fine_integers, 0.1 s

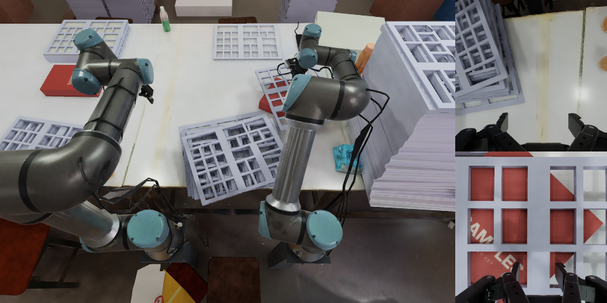R 782 -329 61, -1 0 -100, 97 24 -1, 55. L 490 378 244, 5 -23 -97, 2 97 -23, 87. Camera -171 19 984, 51 1 -86, 1 -100 -1
78155,-32930,6141,-19361,-24623,78,5518,49026,37831,24355,163,30692,-3522,8694

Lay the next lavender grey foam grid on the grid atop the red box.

78250,-32894,8031,-19389,-24654,45,5556,49017,37823,24338,143,30697,-3522,8716
